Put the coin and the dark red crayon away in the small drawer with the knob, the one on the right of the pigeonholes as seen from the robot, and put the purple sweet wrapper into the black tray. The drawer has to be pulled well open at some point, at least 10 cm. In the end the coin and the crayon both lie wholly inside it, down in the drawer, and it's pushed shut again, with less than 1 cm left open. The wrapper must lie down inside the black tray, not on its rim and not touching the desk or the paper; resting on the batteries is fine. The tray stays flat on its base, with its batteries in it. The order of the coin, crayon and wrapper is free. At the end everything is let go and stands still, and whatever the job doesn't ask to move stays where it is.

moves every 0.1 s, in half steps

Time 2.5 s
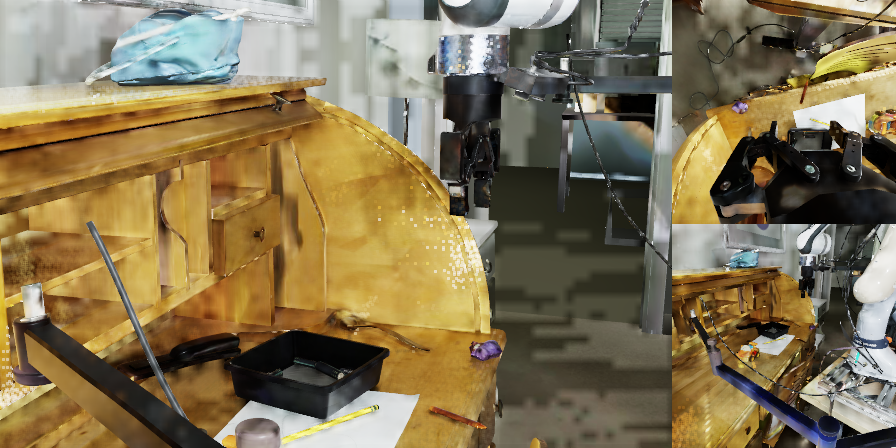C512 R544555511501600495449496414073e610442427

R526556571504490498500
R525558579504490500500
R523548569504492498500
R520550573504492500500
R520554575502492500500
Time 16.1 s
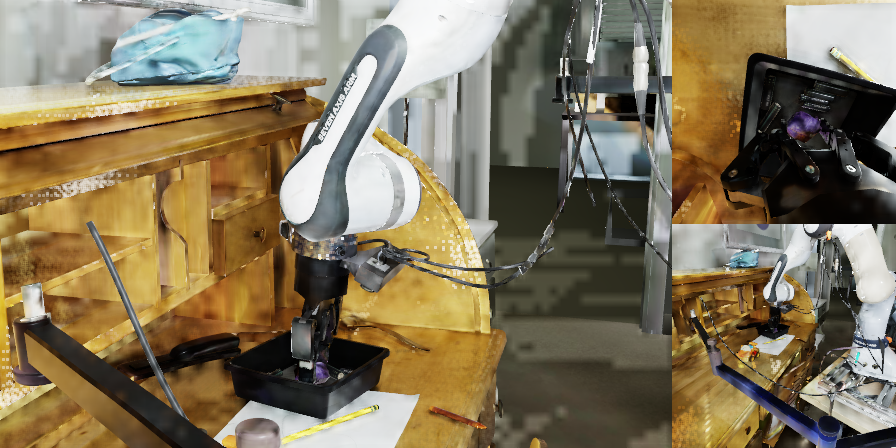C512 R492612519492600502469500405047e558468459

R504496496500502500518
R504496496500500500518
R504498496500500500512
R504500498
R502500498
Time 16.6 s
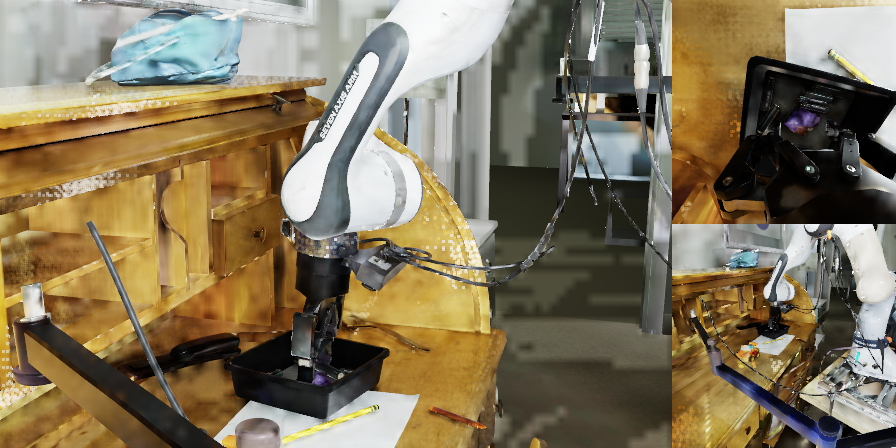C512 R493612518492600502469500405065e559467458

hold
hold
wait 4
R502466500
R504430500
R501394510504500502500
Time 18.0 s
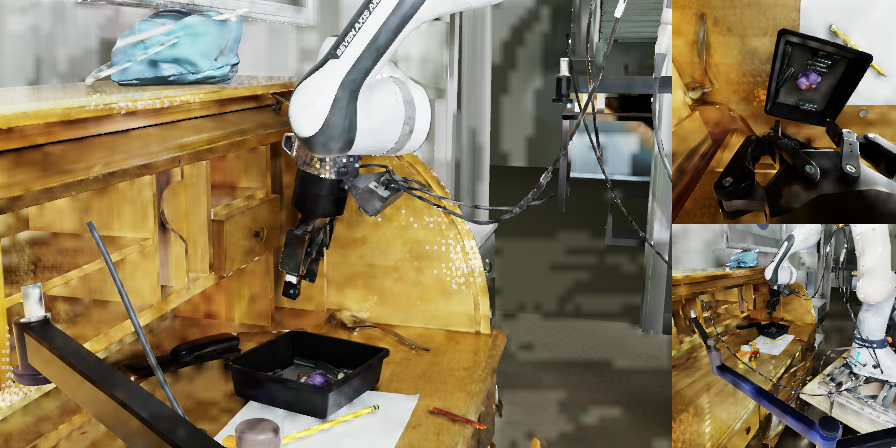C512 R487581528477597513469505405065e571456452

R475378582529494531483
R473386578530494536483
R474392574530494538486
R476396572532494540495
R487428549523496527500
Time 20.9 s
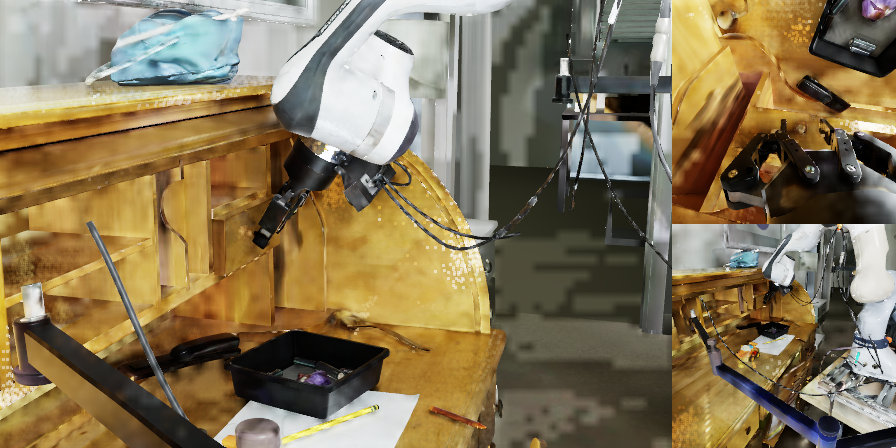C512 R474570550451581533469519407048e571460461

R491502509
R491500507
R491502507
R493502507500500500460
R495502506500500500460
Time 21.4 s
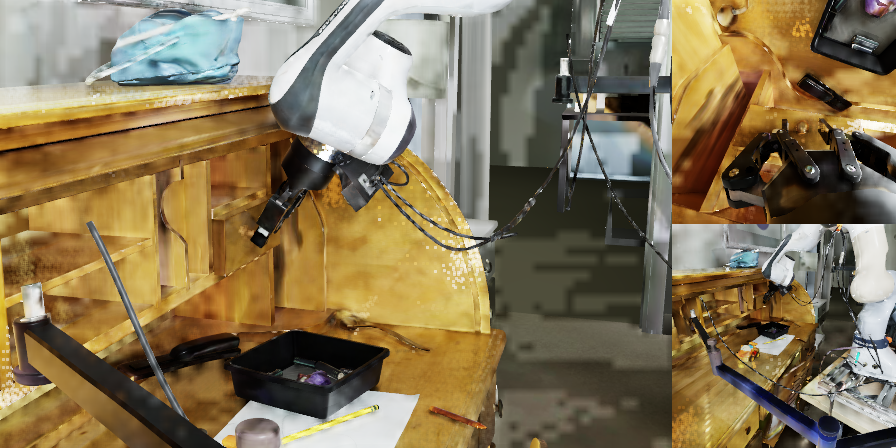C512 R473570550450580533469519407040e570461461

R498502504500500500460
R500502502500500500465
R500500500500500500474
R502500500500500500482
R502500500500500500482
R502500500500500500482
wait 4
R512500497
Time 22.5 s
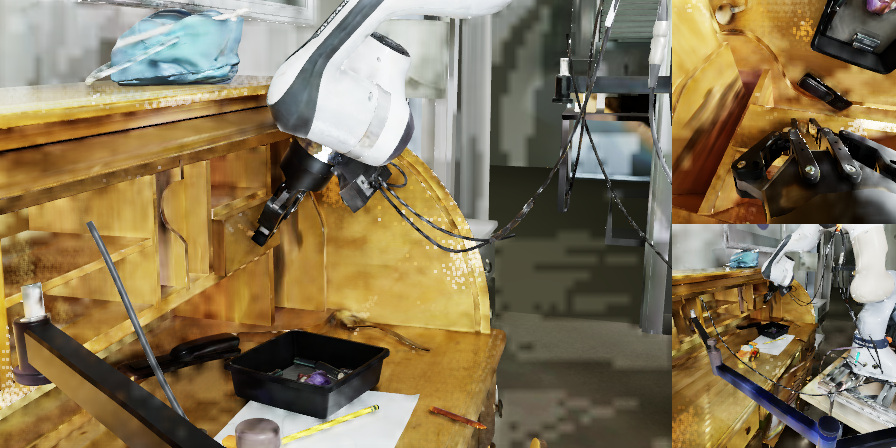C512 R472570551450580533469519407019e570461461

R521500494
R550500485499502494490
R579500475498504486490
R594500470496504483490
R613500462494504479490
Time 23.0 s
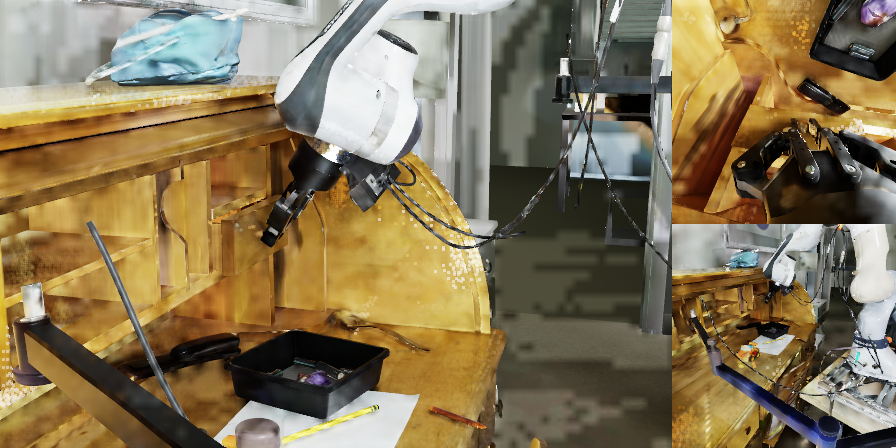C512 R477570549452581533469519407019e572459460

R621500461492504477490
R621500461491506477490
R600500467492506481490
R590500470494506483490
R580500473494504485490
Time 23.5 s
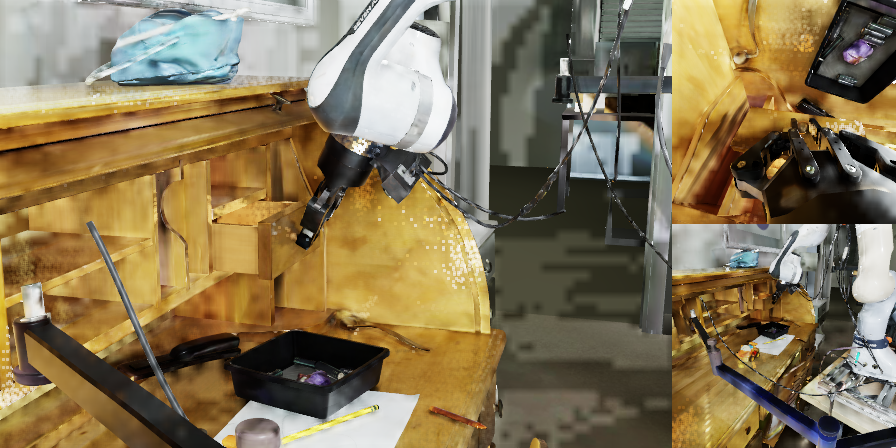C512 R490570545460586531469520407019e576454453

R575500476493504487490
R569500477493504487490
R565500479493504487490
R559500480495504489490
R556502482495504489490
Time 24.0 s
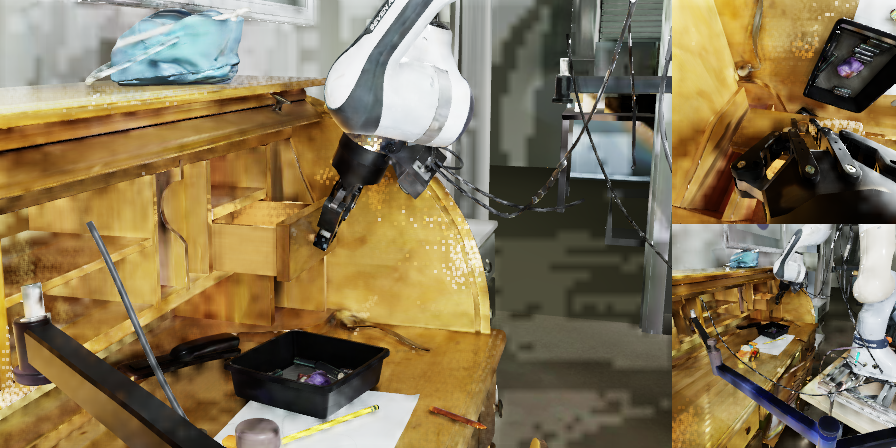C512 R495570543464588530469520407019e578452451

R554500482495504489490
R554502482495504489490
R550502483495504491490
R544502485495504493490
R538502488495504493490
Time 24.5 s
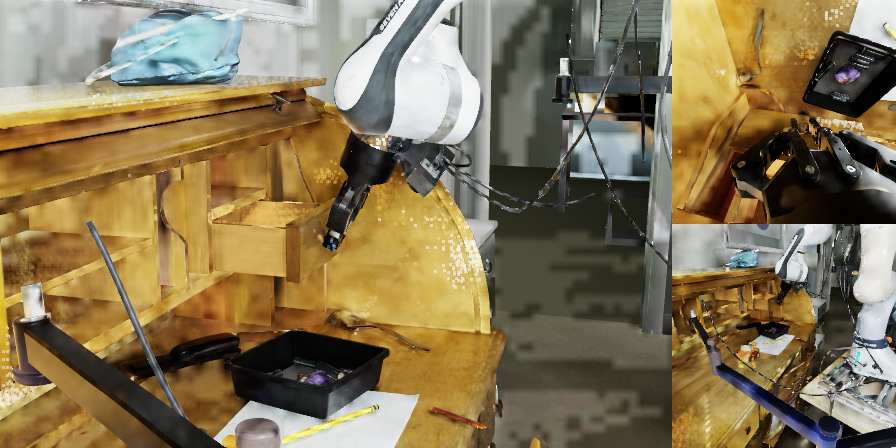C512 R499570542466589530469520407019e580451449

R534500488495504493490
R533500490497504494490
R531500489497504494490
R529500491496502496490
R521500492
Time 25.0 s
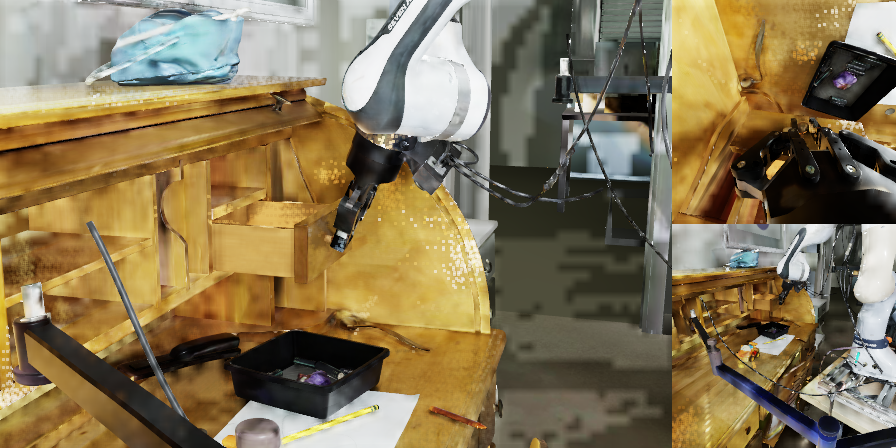C512 R502570541468590529469519407019e581450448

R511500495
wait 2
R494500501
R494500501
R494500501
R494500501
R494500501
R494500501
R494500501
R494500501
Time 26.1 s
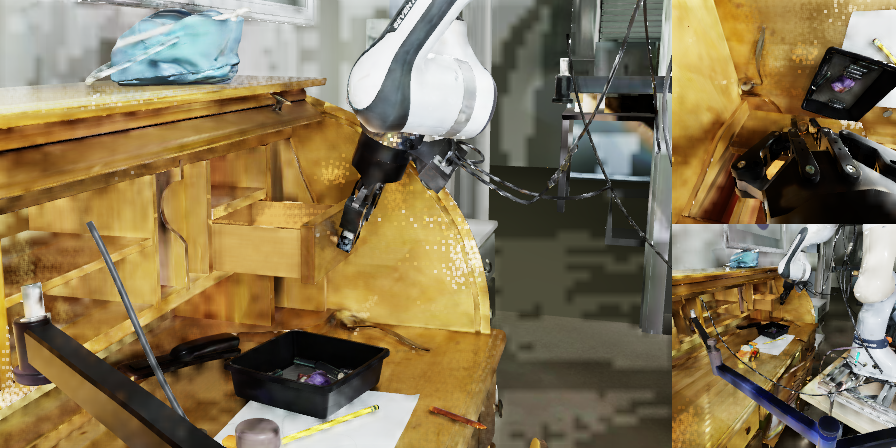C512 R504570540469591529469519407019e582449448

R494500501500500500520
R494500501500500500520
R494500501500500500520
R494500501500500500512
R494500501
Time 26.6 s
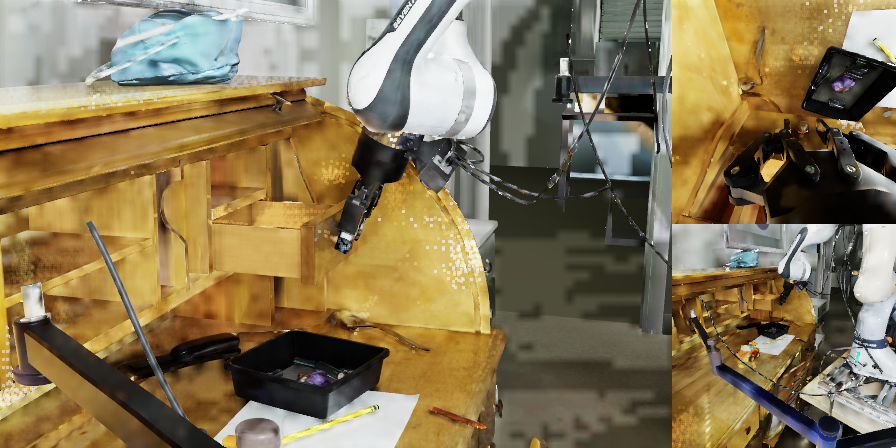C512 R504570540469591529469519407039e582449448

R494500501
R496502500
hold
hold
hold
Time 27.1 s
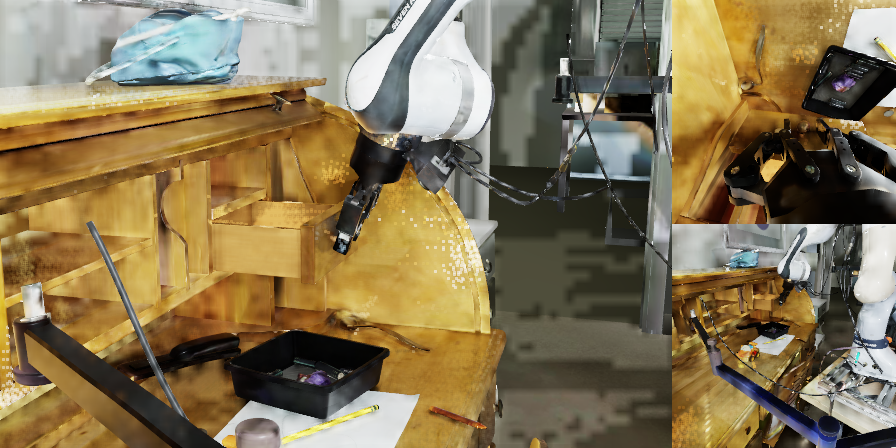C512 R503570541469591529469519407039e582449448

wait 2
R520486486
R539472474
R550472445498504500500
R558474416494508497500
R555478400492510497500
R549486387490510497500
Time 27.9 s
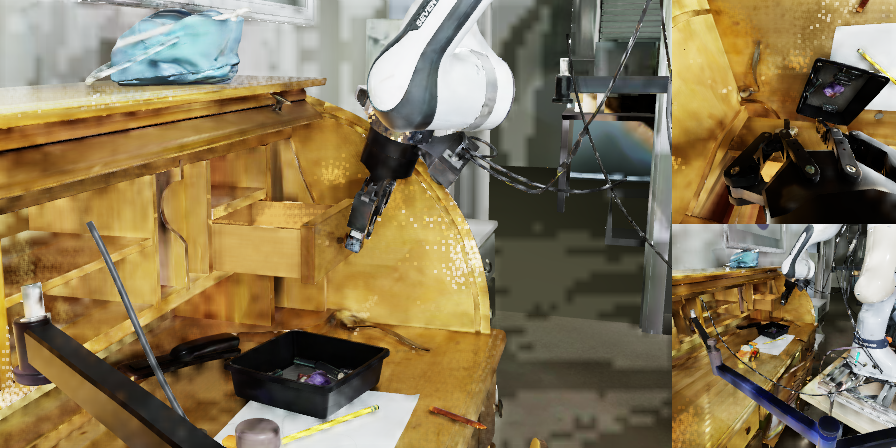C512 R508568533472592528466518408039e588446443

R545492384488512497500
R543498384488512497500
R531506385488514497500
R517512383488514497500
R507516386488514497500
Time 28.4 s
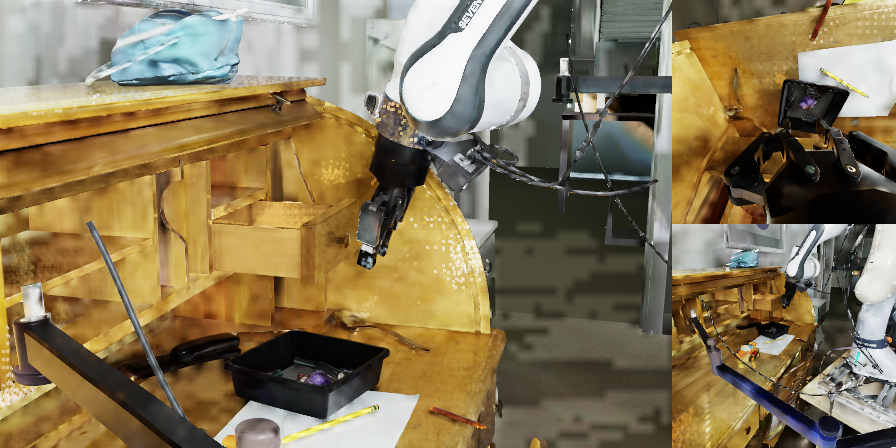C512 R512570517477594524459513410039e595443437

R485524400490512499500
R469532414492510499500
R458538427492510499500
R444546443494508499500
R432552456494508499500
